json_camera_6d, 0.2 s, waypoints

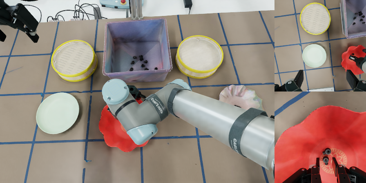R -54 124 783, 4 41 91, 88 42 -23, 32. L -314 -139 476, 5 41 91, 99 7 -8, 89. Camera 791, -5 -41 -91
{"right": {"position": [-0.054, 0.124, 0.783], "rotation": [0.475, -0.812, 0.340, 0.879, 0.419, -0.228], "gripper": 0.032}, "left": {"position": [-0.314, -0.139, 0.476], "rotation": [0.094, -0.909, 0.406, 0.994, 0.066, -0.082], "gripper": 0.089}}

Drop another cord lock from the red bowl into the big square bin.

{"right": {"position": [-0.053, 0.126, 0.789], "rotation": [0.475, -0.811, 0.341, 0.879, 0.417, -0.231], "gripper": 0.031}, "left": {"position": [-0.314, -0.139, 0.476], "rotation": [0.093, -0.910, 0.405, 0.995, 0.065, -0.082], "gripper": 0.089}}
